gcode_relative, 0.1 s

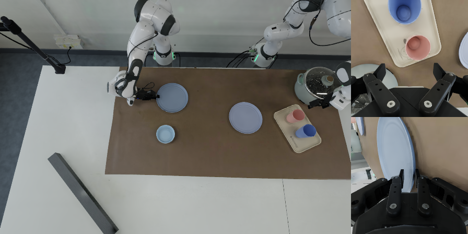R 409 -438 23, -8 82 -57, 6 -57 -82, 25. L 533 526 209, 1 -10 -100, 7 -99 10, 88. Camera 953 -294 1300, -30 -1 -95, -2 100 0

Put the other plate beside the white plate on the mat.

T1 G91 G1 X0.0 Y0.0 Z0.0 A0.0 B0.0 C0.0 S25.0
